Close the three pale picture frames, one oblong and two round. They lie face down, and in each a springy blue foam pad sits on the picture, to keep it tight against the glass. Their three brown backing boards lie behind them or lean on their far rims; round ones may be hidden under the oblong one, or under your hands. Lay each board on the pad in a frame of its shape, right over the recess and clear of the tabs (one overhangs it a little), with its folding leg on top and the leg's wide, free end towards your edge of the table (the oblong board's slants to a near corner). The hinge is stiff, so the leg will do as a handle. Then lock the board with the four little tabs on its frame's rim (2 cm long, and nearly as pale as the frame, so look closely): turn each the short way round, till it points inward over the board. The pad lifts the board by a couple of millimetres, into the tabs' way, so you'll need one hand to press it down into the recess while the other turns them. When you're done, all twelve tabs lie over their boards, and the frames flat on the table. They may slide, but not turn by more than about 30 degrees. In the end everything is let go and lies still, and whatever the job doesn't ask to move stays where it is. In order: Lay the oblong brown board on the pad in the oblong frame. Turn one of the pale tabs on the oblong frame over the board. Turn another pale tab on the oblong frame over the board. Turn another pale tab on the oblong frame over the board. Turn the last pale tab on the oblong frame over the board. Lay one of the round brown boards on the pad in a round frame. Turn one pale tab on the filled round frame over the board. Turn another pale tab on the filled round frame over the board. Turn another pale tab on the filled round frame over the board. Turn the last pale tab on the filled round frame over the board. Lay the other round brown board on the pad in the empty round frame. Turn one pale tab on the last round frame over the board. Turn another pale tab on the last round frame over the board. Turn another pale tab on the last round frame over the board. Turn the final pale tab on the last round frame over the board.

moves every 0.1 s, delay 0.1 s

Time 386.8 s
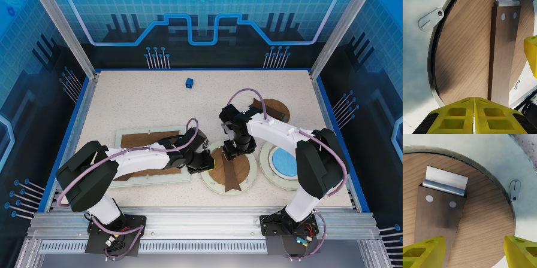C560 R534699341501600499591499541050 L510699328563577505577437504000

R515497529501475501500 L506513508503496497500
R516498531502473501500 L503515505502497498500
R510496523502479501500 L502512504502497499500
R503500515502486501500 L497515500500498501500
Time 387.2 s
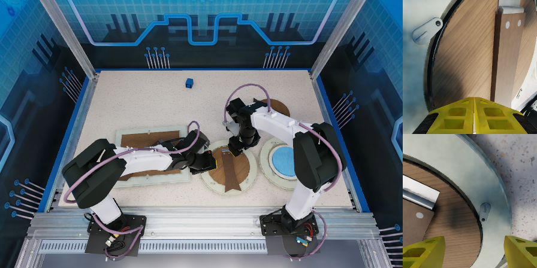C560 R539701348502600497580500559050 L512702329564576507576435504000

R498503510503492501500 L494517498499498503500
R497502509503496502500 L494517497499498503500
R498503508503498502500 L492519497498497505500
R499504506 L491518496498497505500
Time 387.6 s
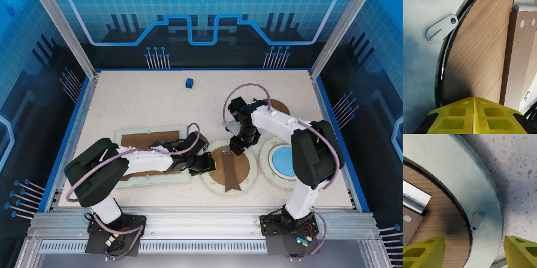C560 R540702350501600498575500567050 L511704329563577507577436505000

R500505504 L489521495497497506500
R500505502 L489522495497497507500
R500505502 L489522495497498507500
R500506502 L489521495497498506500
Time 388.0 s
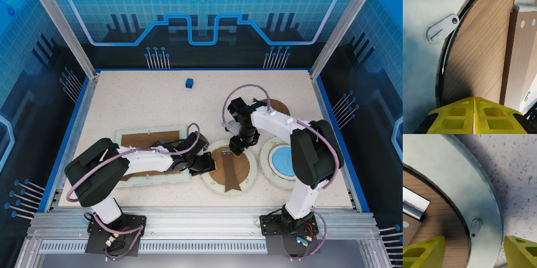C560 R540704350501600499574500567050 L511705329563577507577437505000

R500506503 L489520495497498506500
R500506502 L489520495497497506500
R500506503 L489520495497497506500
R500507502 L489519495497498506500
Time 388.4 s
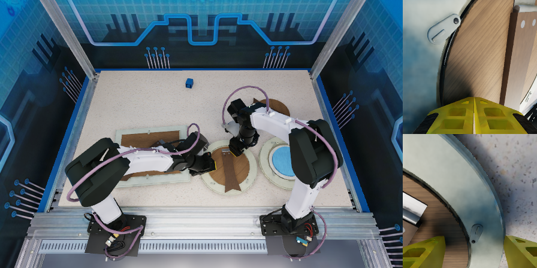C560 R540705351501600499574500567050 L511705329563577507577437506000

R500506502 L489519495497498506500
R501506501 L489519495497498506500
R501506501 L489520495497498506500
R501506501 L489519495497498506500
R501506501 L489519495497498506500
R501506501 L489519495497498506500
R501506501 L489519495497498506500
R501506501 L489519495497498506500
R500506502500500500460 L489520495497498506500
R499506502500500500460 L489519495497498506500
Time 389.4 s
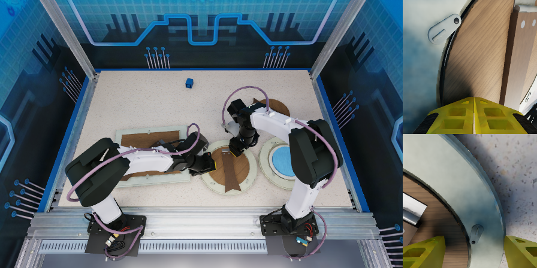C560 R540705351502600500574499567041 L511705329563577507577436506000

R496506499499480501477 L489519495497498506500
R494505496498459501482 L488520494497498507500
R494505496498441501482 L488520494497498507500
R495506493497429500482 L487520496497498507500
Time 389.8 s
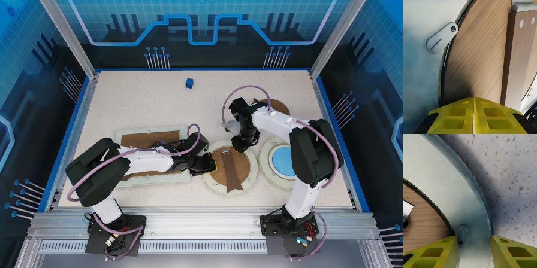C560 R541705354501600503564497577028 L512705328564577507577436505000

R497506489496423498490 L485520498498497507500
R500500500500500500500 L486519496497498507500
R500500500500500500500 L485519495497498508500
R501500500500511500500 L485519495497498508500
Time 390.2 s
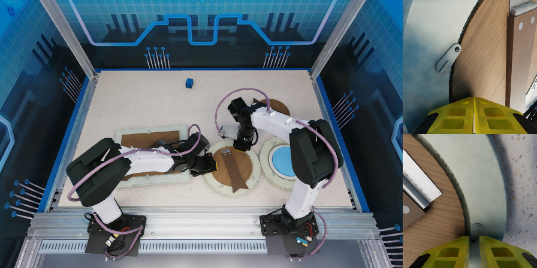C560 R539705353500600503535498594009 L512705328564576507576436505000

R500500500500503500500 L485519496497498508500
L485519496497498507500
R501502498498503499500 L486519496497498507500
R501503495497503498500 L486519495497498507500
R502504494496503498500 L485519495497498508500
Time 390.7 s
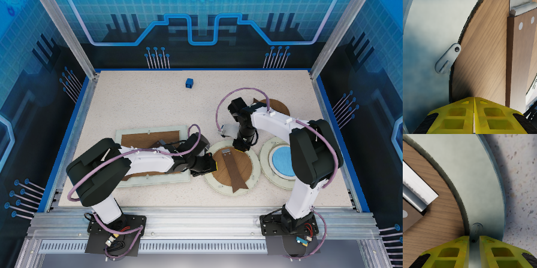C560 R539705353500600503538498592009 L512705328564576507576436505000

R503504494496484498500 L485519495497498508500
R502504494496465497500 L485519496497498508500
R503504494497449497500 L485519496497498507500
R502504494497440497500 L486519496497498507500
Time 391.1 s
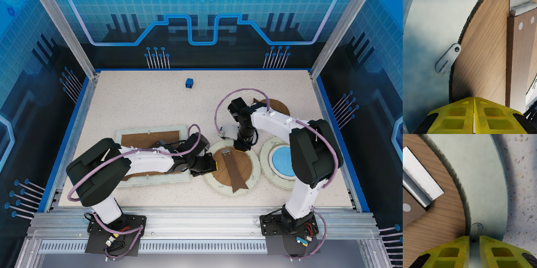C560 R539705353499600502517498599009 L512705328564576507576436505000

R503504495497435497500 L486519495497498507500
R503504495497432496500 L485519495497498508500
R504504495498431496500 L485519495497498508500
R504504495498431496500 L485519496497498508500
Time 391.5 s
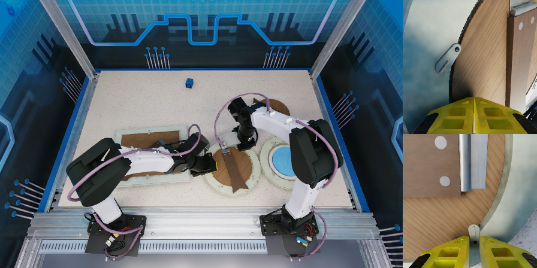C560 R539705353499600502464498593008 L512705328564576507576436505000

R504504495497450497500 L485519496497498507500
R504504495497468497500 L486519496497498507500
R504504494497483497500 L486519495497498507500
R504504494497491497500 L485519495497498508500
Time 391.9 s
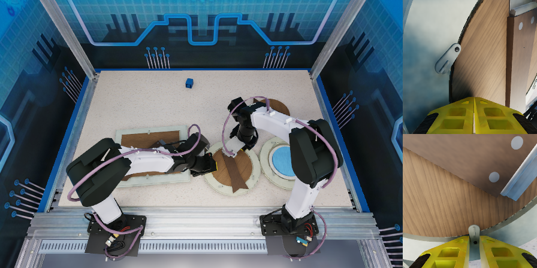C560 R539705353499600502426498567008 L512705328564576507576436505000

R504504494497496497500 L485519495497498508500
R504504494497497497500 L485519496497498508500
R504504494497498497500 L485519496497498507500
R504504494497499497500 L486519496497498507500
